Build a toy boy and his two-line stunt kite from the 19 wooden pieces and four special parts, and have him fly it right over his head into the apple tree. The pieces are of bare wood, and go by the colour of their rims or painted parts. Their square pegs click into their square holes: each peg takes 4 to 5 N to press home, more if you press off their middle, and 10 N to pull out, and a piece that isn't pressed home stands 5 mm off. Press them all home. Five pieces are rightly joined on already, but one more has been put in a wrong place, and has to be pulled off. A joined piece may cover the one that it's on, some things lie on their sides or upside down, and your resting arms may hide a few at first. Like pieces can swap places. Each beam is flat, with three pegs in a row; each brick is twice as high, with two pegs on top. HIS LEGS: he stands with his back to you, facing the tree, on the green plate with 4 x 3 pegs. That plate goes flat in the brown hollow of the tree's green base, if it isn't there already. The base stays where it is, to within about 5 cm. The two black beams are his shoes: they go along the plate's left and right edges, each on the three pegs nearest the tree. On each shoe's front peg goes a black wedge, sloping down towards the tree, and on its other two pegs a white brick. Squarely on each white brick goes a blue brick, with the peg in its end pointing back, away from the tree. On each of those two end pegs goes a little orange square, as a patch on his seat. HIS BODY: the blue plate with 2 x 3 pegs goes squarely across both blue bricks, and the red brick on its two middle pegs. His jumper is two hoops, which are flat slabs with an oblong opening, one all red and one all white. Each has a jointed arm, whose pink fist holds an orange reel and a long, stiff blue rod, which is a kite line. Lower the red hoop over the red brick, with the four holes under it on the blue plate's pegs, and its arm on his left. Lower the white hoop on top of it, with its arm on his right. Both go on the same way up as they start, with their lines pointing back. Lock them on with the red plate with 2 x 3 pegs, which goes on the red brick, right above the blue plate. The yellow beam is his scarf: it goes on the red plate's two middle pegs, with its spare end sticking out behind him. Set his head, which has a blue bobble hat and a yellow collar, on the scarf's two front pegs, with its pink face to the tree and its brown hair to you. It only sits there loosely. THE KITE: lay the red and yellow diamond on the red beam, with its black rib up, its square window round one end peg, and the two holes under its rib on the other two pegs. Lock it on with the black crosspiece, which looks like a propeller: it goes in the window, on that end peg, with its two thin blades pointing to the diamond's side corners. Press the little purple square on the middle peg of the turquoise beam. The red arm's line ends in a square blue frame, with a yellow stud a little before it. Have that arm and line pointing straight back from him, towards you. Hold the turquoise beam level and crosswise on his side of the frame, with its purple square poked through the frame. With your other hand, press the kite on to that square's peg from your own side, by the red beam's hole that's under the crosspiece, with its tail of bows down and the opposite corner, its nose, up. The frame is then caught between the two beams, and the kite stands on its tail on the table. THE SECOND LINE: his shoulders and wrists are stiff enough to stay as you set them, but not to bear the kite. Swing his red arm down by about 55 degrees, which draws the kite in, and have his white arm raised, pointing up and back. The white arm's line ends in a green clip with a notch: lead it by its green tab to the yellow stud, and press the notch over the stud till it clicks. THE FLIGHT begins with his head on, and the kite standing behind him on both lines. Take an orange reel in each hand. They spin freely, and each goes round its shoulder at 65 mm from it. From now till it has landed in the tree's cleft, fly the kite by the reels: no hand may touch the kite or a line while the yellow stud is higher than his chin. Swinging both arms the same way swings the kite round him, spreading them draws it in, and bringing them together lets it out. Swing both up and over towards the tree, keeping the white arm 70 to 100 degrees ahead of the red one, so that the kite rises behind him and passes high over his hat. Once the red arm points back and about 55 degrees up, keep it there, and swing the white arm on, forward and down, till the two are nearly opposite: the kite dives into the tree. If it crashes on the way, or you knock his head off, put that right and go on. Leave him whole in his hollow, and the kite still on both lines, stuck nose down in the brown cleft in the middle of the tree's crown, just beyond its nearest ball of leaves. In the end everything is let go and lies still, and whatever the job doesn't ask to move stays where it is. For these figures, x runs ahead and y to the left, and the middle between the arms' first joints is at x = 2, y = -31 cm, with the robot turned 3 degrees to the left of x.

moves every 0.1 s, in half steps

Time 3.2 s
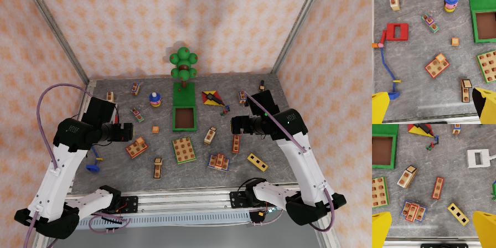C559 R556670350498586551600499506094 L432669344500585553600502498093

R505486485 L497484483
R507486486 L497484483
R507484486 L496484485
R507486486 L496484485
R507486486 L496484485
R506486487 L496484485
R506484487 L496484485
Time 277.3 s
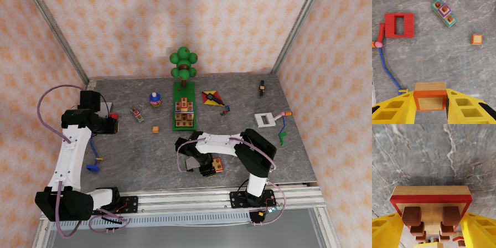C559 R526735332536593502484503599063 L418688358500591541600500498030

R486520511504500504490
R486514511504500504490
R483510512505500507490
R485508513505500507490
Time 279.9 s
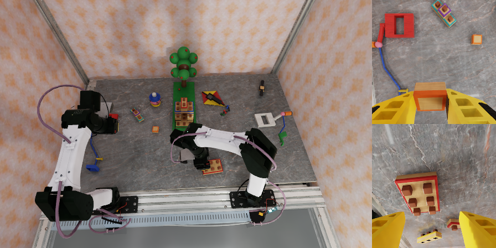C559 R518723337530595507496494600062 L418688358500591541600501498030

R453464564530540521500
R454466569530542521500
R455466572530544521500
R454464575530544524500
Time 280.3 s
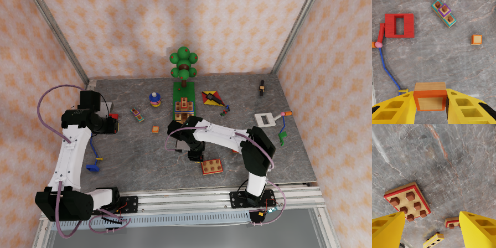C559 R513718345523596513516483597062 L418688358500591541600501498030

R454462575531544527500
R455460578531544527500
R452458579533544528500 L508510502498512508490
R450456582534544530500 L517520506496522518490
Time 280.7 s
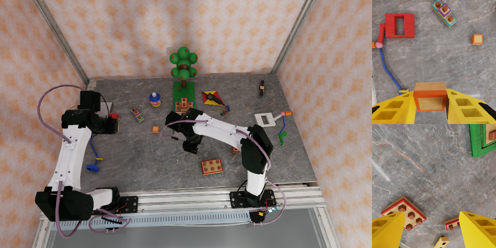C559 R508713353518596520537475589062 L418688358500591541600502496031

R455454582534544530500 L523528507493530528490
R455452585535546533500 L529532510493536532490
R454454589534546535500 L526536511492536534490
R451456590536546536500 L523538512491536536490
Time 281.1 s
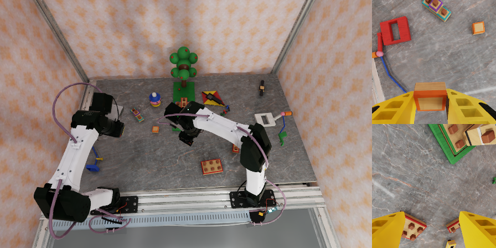C559 R505708361514595527557470577062 L423692358494591540596516478031

R451456594536546536500 L522538513490536538490
R450456596537546538500 L524536514492536538490
R452454597537546538500 L523536512492536538490
R454452598536546540500 L524534510492536538490
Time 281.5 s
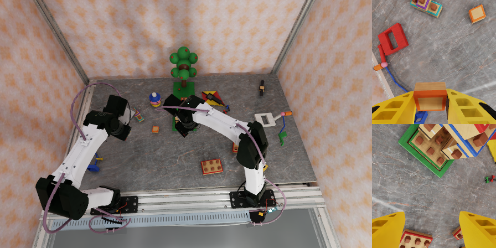C559 R502704370510593535574470560062 L427696359486591539586530460031

R455450598538544541500 L523532507494534539490
R458448598538544541500 L525530508494534539490
R461444597538544541500 L524530505494534539490
R462442599539546544500 L524528505496534540490
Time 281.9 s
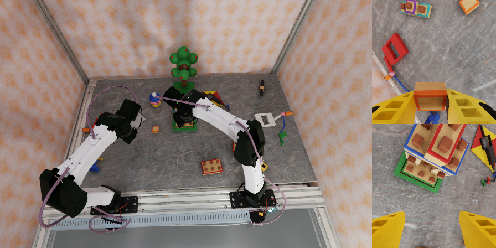C559 R499699379506590543588475540062 L432700359479588541571543445031

R463440600539546544500 L525528504496536540490
R466438599539546544500 L526526502496536540490
R469436598539544544500 L526524502497536541490
R472436598539544544500 L526524502497534541490
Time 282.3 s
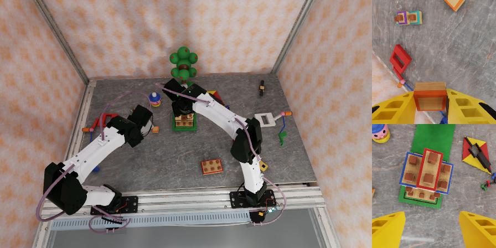C559 R497694388503586551597485519062 L437703359473585546551553433031

R475448590536538540500 L525522499499534542490
R478462585533534537500 L525520499499534542490
R480486572527524527500 L526518497501534543490
R479502565523516521500 L527516495500534545490
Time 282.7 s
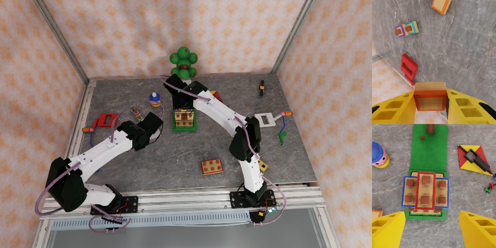C559 R497693394502583556600493506062 L442705358469580551531560426031

R479502556521510517500 L530516495502534546490
R481498547520508514500 L528516494505534545490
R480488544518506513500 L538514508510532538490
R482484540519506512500 L548514524514530534490
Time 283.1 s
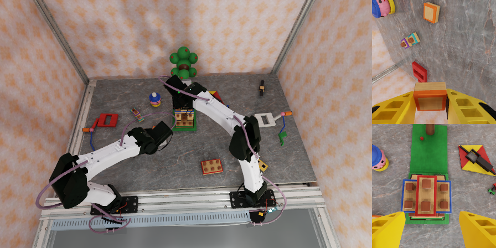C559 R497695396502582557600495504062 L448707357466573559507565424031

R482482540519506512500 L563508545520524523490
R482482540519506512500 L569504554524520514490
R483482538519504512500 L574498562528516507490
R483482538519504512500 L556494546522512504490
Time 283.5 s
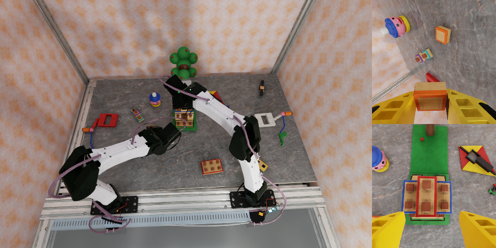C559 R497695397502582557600495503062 L457709364469565569494572430031

R483482538517504511500 L562494546523510503490
R484480537517504511500 L572492549526512502490
R484480537517504511500 L581496554528512503490
R483480538517504511500 L592494557531514500490
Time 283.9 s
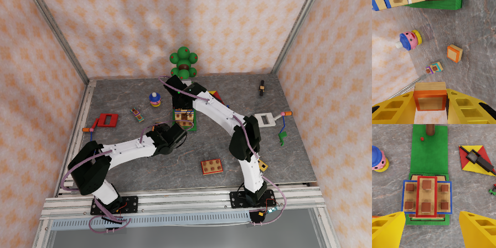C559 R497695397502582557600495503062 L465711370473558577489578438031

R483480538517504511500 L598486558535512497490
R484480537517504511500 L598482555538512496490
R484480537517504511500 L601480553541510494490
R484480537517504511500 L602482551544508493490
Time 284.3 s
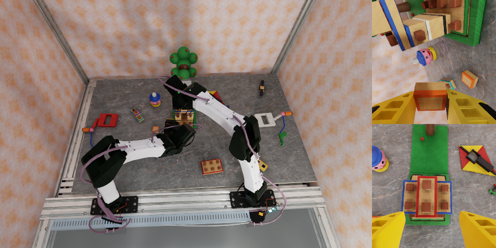C559 R497695397502582557600495503062 L478712377480545587485586452031

R483480538517504511500 L592482544539506493490
R484480537517504511500 L596482537543504490490
R485480535517504511500 L598480531546502487490
R486480533517504511500 L598486522548500484490
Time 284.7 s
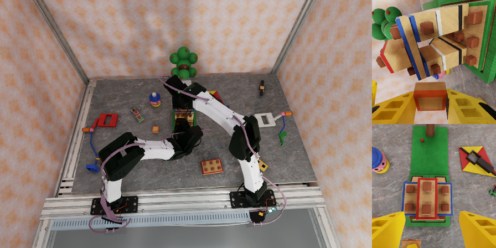C559 R496695397502581558600496503062 L491714382485529594485594468031

R486480533515504510500 L592492512548496484490
R487480531515504510500 L576494500546492480490
R488482530515504510500 L564496492545490478490
R488482530515504510500 L546500485539488475490
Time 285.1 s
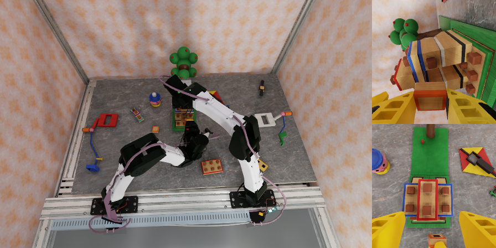C559 R496695398502581559600496503062 L501717382485511598488598487031

R488482530513504509500 L532506480535488475490
R488482530513504509500 L521500486524490478490
R488482530513504509500 L513496500518492482490
R488482530513504509500 L511494510512496486490
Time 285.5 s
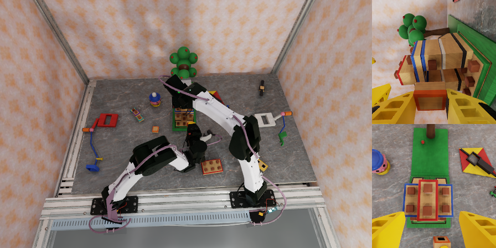C559 R496695398502581559600496503062 L503717381481501598496600498030

R488482530513504509500 L511502514507498490490
R488482530513504509500 L511514514
R487482527513502509500 L511520519
R488480521512502508500 L509522522
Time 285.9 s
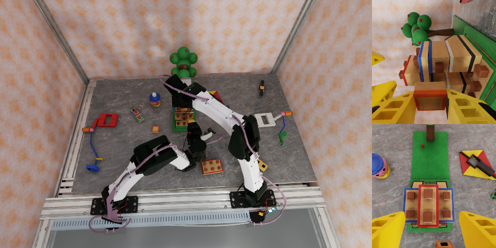C559 R496695400502580560600497502062 L503716382481500598499600500030

R489480513510500507500 L510522525
R491484509506500505500 L512524521
R492486507504500504500 L514524516
R493486505504500504500 L517524511
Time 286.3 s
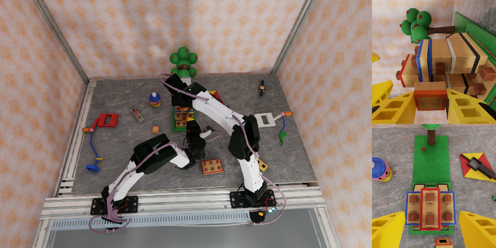C559 R495694401501578562600498501062 L502716385478499598499600500030

R495488506504500504500 L519522507499506502490
R496490504 L519522507499506502490
R496490504 L515520505
R496490504 L513514504
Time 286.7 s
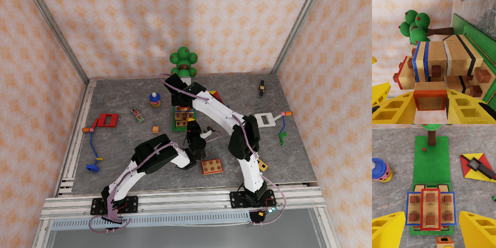C559 R495694401501578562600498501062 L503717385479500598499600500031

R496490504 L513512504
R496490504 L513512506
R496490504 L511512505
R496490504 L512514504
R496490503 L511514505
R496492503 L511514505
R497494501 L511514505
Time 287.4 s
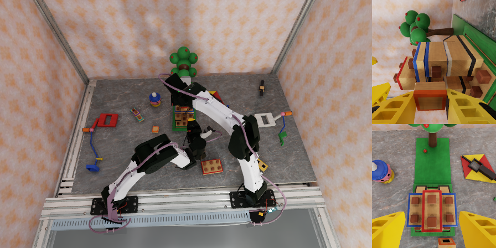C559 R495694401500578563600499501062 L503717385479500598499600500031

R498494499 L512514504
R500494500 L511514505
R500494500 L509510504
R500494500 L507508504
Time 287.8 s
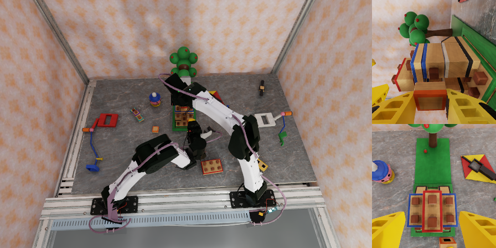C559 R495694401500578563600499501062 L503718385480500598499600500031

R500494500 L507506504
R500494500 L507506504
R500494500 L507506504
R500494500 L507506504
R500494500 L507506504
R500494500 L505506503
R500494500 L502506501
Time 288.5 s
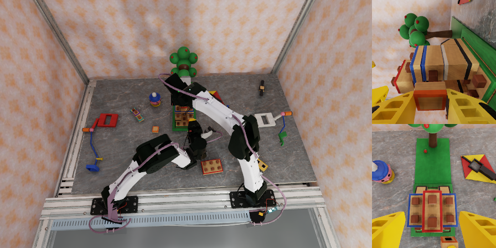C559 R495694401500578563600499501062 L504718386481500598499600500031

R500494500
R500494500
R500494500
R500494500
R500508504
R499520511
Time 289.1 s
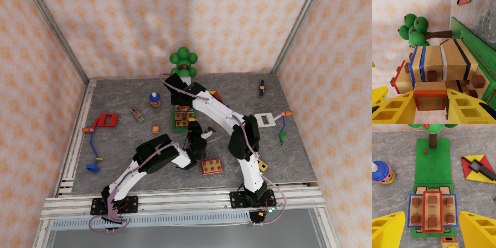C559 R494694402499577564600500501062 L504719386481500598498600500031

R500534513
R501550512
R500556509
R498552508
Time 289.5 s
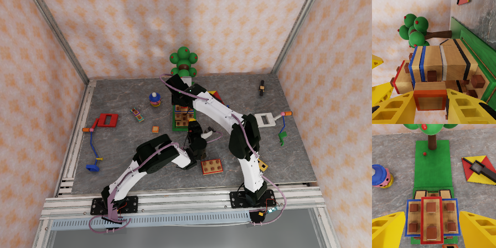C559 R495697404499576565600502500062 L504719386481500598498600500031

R496550509
R496546503496496496500
R497548501494496495500
R497548501494496495500
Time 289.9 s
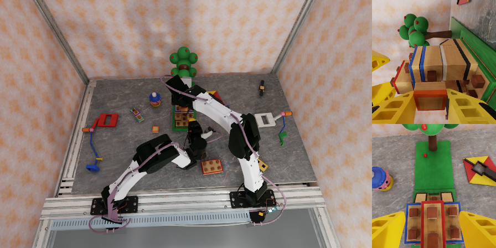C559 R495699406499575566600503499062 L504719386481500598498600500031

R499550502494496495500
R499554502492496494500
R500552500492496494500
R499546497492494494500
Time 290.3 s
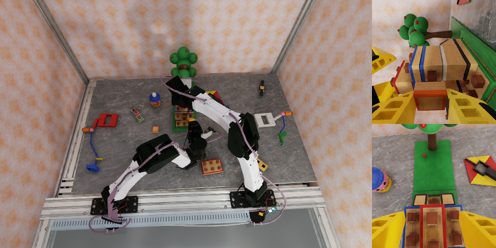C559 R495701407499575566600503498062 L504719386481500598498600500031

R499540493492494494500
R499536493492494494500
R499536493492494494500
R500536491492494494500
R500536491492494494500
R500536491492494494500
R500536491492494494500
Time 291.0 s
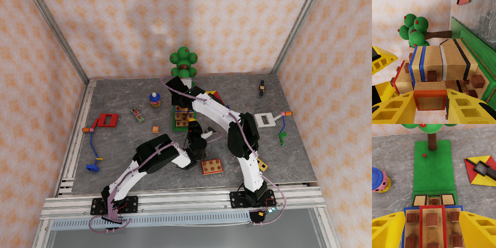C559 R495702407499575566600503498062 L504719386481500598498600500031

R500536491492494494500
R499530493494496495500
R496524494493496496500
R496524494493496496500
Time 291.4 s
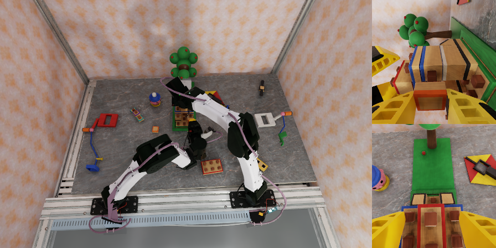C559 R495703407500576565600502499062 L504719386481500598498600500031

R496524494493496496500
R496522494495496497500
R496518494495496497500
R496518494495496497500
R498518495495496497500
R498516495495496497500
R499516493495496497500
R496516494495496497500
R496516494
R498516495
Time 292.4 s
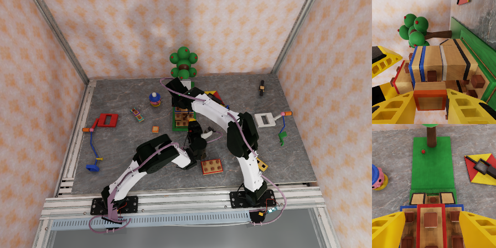C559 R495704407500576565600501499062 L504719386481500598498600500031

R499514493
R497514492
R499514493
R499514493
R499514493
R497514492
R499514493
R499514493
R497514492496496498460
R497514492496496498460
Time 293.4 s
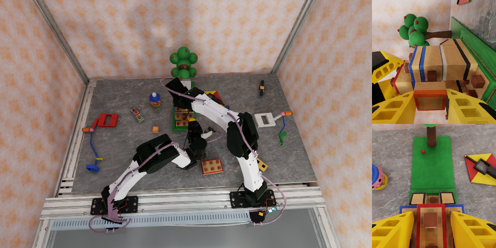C559 R495704407500576565600501499037 L504719386481500598498600500031

R499514493496498498460
R499514493496498498470
R499514493496498498471
R499514493496498498471
R499520493
R499526493
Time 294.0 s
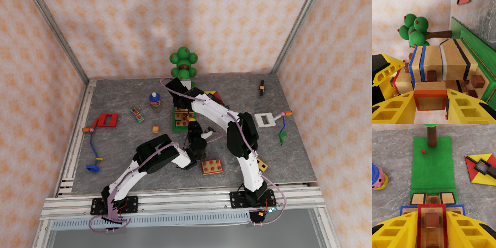C559 R495704407500576565600501500031 L504719386481500598498600500031

R499528493
R499528493
R499528493
R499528493
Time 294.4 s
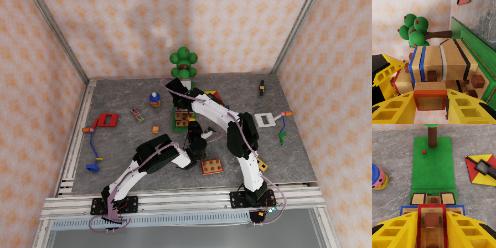C559 R495704407499576565600501500031 L504719386481500598498600500031

R499528493
R499526493
R499526493
R499526493
R499526493
R499526493
R499528493
R501528494
R499526493
R499526493
R499526493 L500500504
R499528493 L498502517
R499526493 L498502521502498501490
R499526493 L502500519
R499526493 L507496513
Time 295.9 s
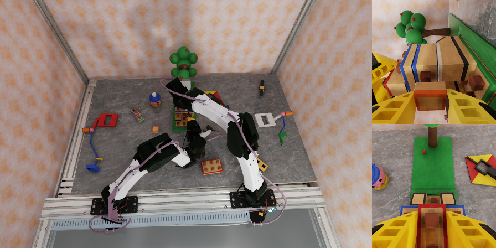C559 R495704407499576565600500500031 L502721388479500598498600499031

R501526494 L513488506
R501526494 L513486504
R499526493 L512486504
R499528493 L512488504
R501526494 L512488504
R501526494 L512488504
R499526493 L512488504
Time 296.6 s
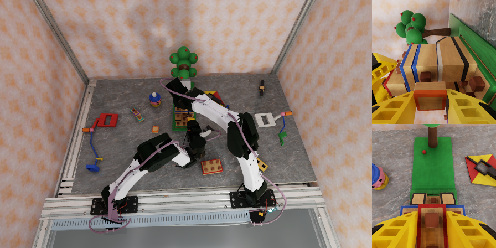C559 R495704407499576565600500500031 L503720388479500598498600500031

R499526493 L512488504
R499526493 L510490503
R499526493 L506494501
R499528493 L504498500
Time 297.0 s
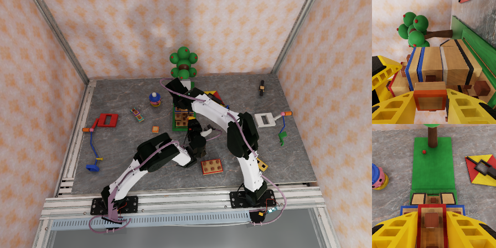C559 R495704407499576565600500500031 L504719389480499598498600501031

R499526493
R499526493
R499526493
R499526493
R499526493
R499526493
R499528493494498499490
R499528493494498499490 L501500503
R499528493 L501500507
R499526493 L501500507500502500490
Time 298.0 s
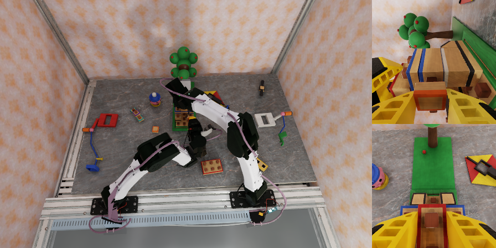C559 R495704407499576565600500500031 L504719389480499598499600501031

R499526493 L499502506
R499526493 L497502505
R499526493 L496502504
R499526493 L494502504
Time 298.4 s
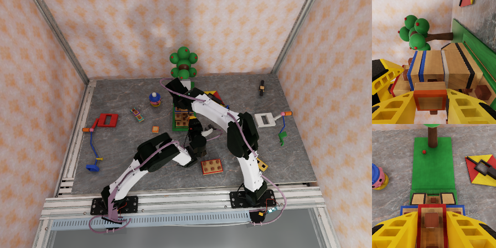C559 R495704407499576565600500500031 L505719389481499598499600501031

R499526493 L493502505
R499526493 L494502504
R499526493 L494502504
R499526493 L493502505
R499526493 L493502505
R499526493 L493502505
R499526493 L494502504
R499526493 L493502505
R499526493 L494502504
R499526493 L494502504
R499526493 L495502502
R499526493 L495502502
R499526493 L495502502
R499526493 L495502502
R499528493 L495502502
R499528493 L495502502
R499528493 L496502503
R499528493
R499528493
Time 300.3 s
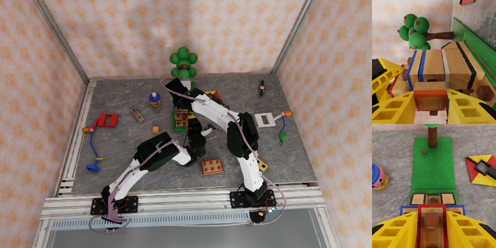C559 R495704407499576565600500500031 L504719390481499598499600501031

R499526493
R499526493
R499526493
R499526493
R499528493
R499528493
R499528493
R499526493
R499526493
R499526493
R499526493
R499526493
R499528493
R499528493 L499500502
R499528493 L498500504
R499528493 L497500505
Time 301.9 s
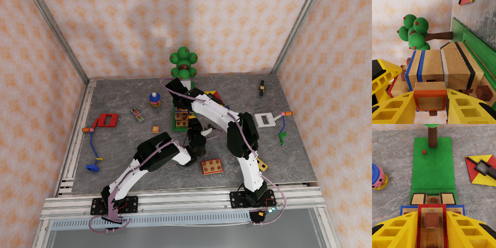C559 R495704407499576565600500501031 L504719390481499598498600501031

R499526493 L497500505
R499526493 L499500506
R499528493 L499500506
R499528493 L499500506
R499528493 L499500506
R499528493 L499500506
R499526493 L499500506
R499526493 L499500506
R499526493 L500500504
R499526493494500499490 L500498504
R499526493494500499490
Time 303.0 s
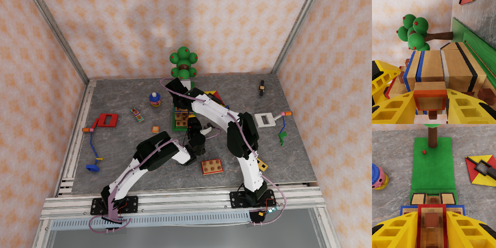C559 R495704407499575566600500501031 L504719391481499598498600501031

R499526493494500499490 L502500496
R499526493 L503500495
R499526493494500499490 L503500495
R499526493 L503500495
R499526493 L501500498
R499526493 L501500503
R499526493494500499490 L502500505
R499526493494500499490 L502500510
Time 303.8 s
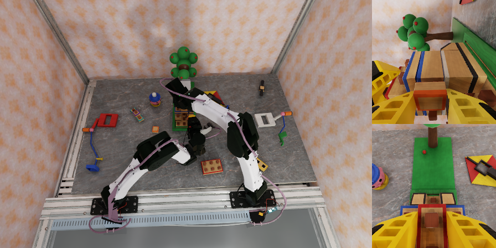C559 R495704407499575566600500501031 L504719392481499598498600501031

R499544475485496495490 L499498515
R501560458475492492490 L496496521
R502574438466490488490 L495494524500502500490
R504590419456486485490 L491492527
